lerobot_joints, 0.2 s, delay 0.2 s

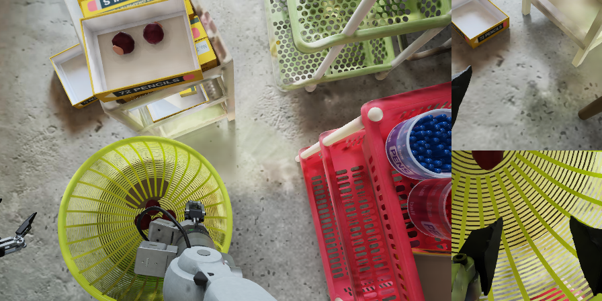R joints -102 -69 53 125 94 -19 3, 397 -100 421, 28 18 -94, 95 -16 25, 47. L joints 101 -45 -55 -127 -49 34 7, 409 307 407, 76 -27 -59, -30 -95 5, 92. Camera 441 -205 1160, 14 3 -99, 1 -100 -3
{"right_j1.pos": -101.6, "right_j2.pos": -69.3, "right_j3.pos": 52.5, "right_j4.pos": 125.4, "right_j5.pos": 94.2, "right_j6.pos": -19.4, "right_j7.pos": 3.2, "right_grip.pos": 51, "left_j1.pos": 101.2, "left_j2.pos": -44.5, "left_j3.pos": -54.7, "left_j4.pos": -127.2, "left_j5.pos": -48.9, "left_j6.pos": 34.5, "left_j7.pos": 6.7, "left_grip.pos": 100}

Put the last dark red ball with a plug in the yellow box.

{"right_j1.pos": -114.8, "right_j2.pos": -80.9, "right_j3.pos": 62.4, "right_j4.pos": 113.2, "right_j5.pos": 79.4, "right_j6.pos": -25.7, "right_j7.pos": -12.0, "right_grip.pos": 52, "left_j1.pos": 101.2, "left_j2.pos": -44.5, "left_j3.pos": -54.7, "left_j4.pos": -127.2, "left_j5.pos": -48.9, "left_j6.pos": 34.5, "left_j7.pos": 6.7, "left_grip.pos": 100}
